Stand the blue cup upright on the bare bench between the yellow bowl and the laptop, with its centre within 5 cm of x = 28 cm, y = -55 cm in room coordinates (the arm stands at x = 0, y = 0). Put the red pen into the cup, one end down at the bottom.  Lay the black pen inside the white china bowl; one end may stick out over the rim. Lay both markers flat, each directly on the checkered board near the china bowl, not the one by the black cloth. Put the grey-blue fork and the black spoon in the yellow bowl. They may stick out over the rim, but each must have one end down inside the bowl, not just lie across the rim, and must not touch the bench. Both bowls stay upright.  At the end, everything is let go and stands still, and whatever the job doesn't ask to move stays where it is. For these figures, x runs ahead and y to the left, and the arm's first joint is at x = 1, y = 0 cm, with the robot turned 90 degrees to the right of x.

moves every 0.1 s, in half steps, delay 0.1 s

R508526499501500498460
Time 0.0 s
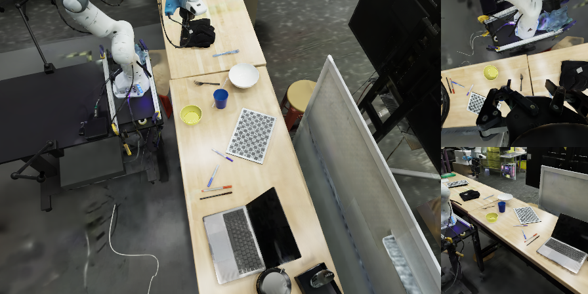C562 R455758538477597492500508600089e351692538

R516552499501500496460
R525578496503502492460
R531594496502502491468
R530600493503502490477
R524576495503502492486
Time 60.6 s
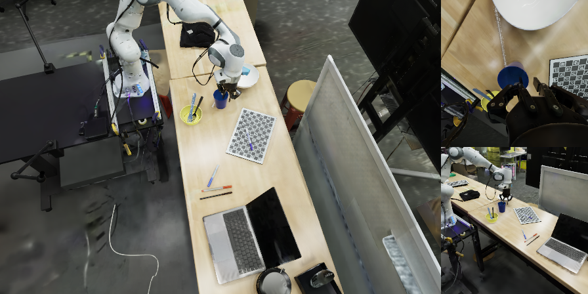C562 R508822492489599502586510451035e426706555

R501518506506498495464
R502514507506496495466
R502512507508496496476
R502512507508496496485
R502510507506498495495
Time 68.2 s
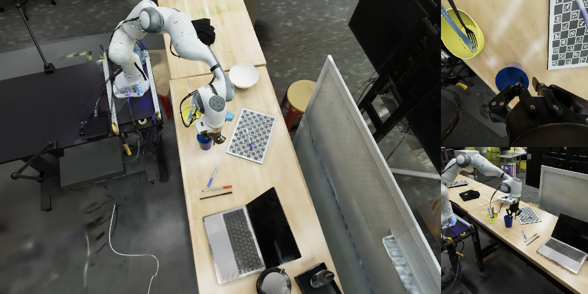C562 R488826427491600505587510452030e436720523

R498494503
R498494503
R495496504
R495472504
R495450504
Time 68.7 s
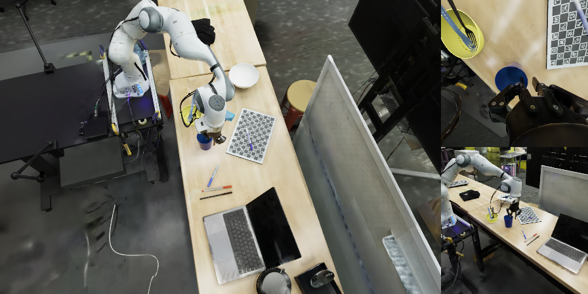C562 R488825427492600504587509452030e436719523

R495422484500500500515
R495402464500498500515
R495426441502496501512
R493460422502494501500
R494494412500492503500
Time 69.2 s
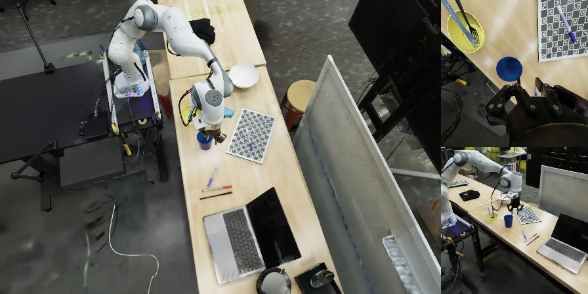C562 R488811420496600502588504452045e433717520

R498532410500490503500
R505558414500490503500
R511572418502492504500
R515582421500492503500
R516588422500492503500
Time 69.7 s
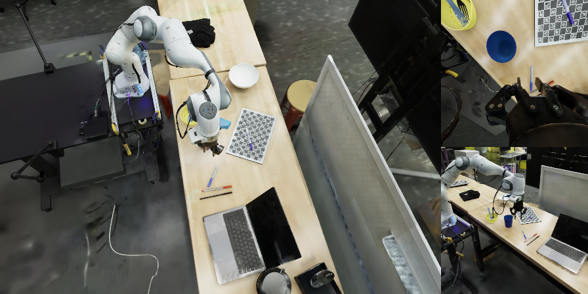C562 R486814404499600501589501455045e433723510

R517590428502492501500
R517570448502492501500
R516566452502492501500
R519562459500494500500
R518560463
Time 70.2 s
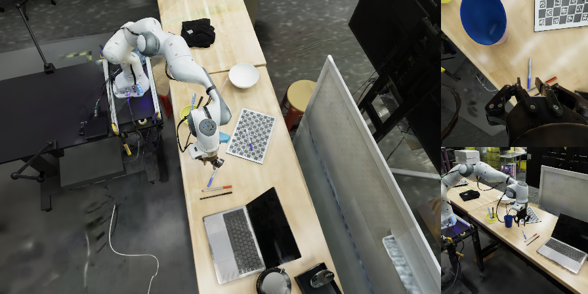C562 R486824393500600500591501458045e434734500

R515558466
R514550475
R513548480502494501500
R512546487502494501500
R512546491
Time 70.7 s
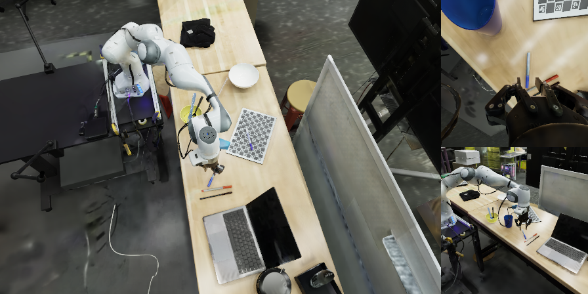C562 R487830388500600500591500458045e434740495

R512546494
R512546494
R512544491
R510542493
R510538493
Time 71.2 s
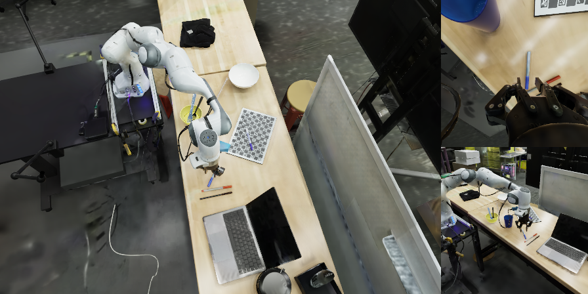C562 R487833387500600500591500459045e434743493

R511534496
R511530498
R510528500
R510526500
R507524500
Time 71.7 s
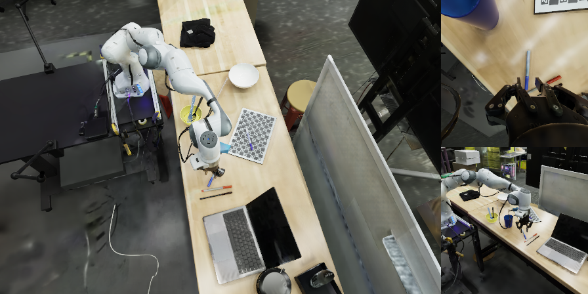C562 R487835386500600500591500460045e434745492

R506518499
R501510498
hold
R500496500
R500494503
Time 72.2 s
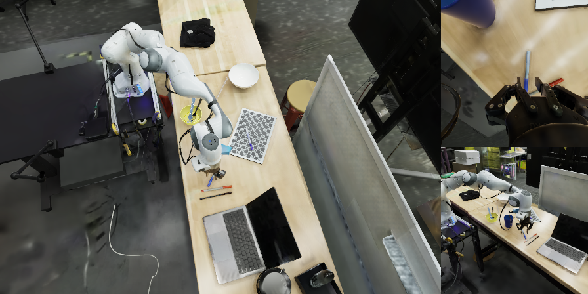C562 R488838386500600500592500460045e434748491

R499494504
R498496506
R498498506
R498498506
R498498506
R498498506
R498498506
R498498506
R498498503
